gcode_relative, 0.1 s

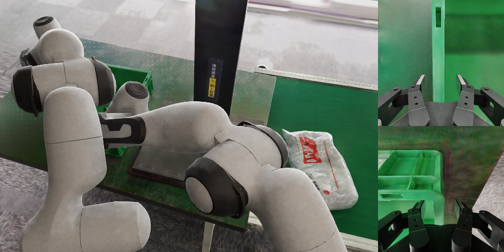R 369 489 103, -5 51 -86, -100 -9 0, 48. L 588 743 101, 13 1 -99, 9 -100 1, 48. Camera -134 -19 939, 61 22 -76, 34 -94 0

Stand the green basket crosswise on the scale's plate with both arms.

T1 G91 G1 X-0.3 Y0.8 Z-1.6 A0.0 B0.0 C0.0 S7.2
T2 G91 G1 X0.1 Y0.3 Z-1.7 A0.2 B-0.2 C0.0 S7.2
